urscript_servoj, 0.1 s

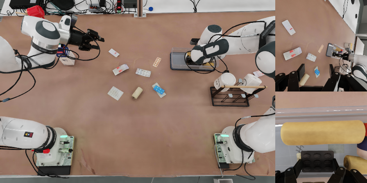R joints 22 26 -3 -129 6 154 17, 501 -363 14, -2 0 -100, -6 -100 1, 73. L joints -10 -8 -11 -140 -74 139 21, 485 236 289, 20 -74 -64, 18 -61 77, 62. Camera -85 18 1038, 36 1 -93, 0 -100 -2
servoj([0.3757, 0.4549, -0.0556, -2.2583, 0.1071, 2.6891, 0.2977]) # right
rq_move(44) # right
servoj([-0.1708, -0.1433, -0.1951, -2.4436, -1.2933, 2.4192, 0.3589]) # left
rq_move(75) # left

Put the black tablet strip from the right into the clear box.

servoj([0.3793, 0.4659, -0.0521, -2.2365, 0.1043, 2.7016, 0.3093]) # right
rq_move(161) # right
rq_move(76) # left
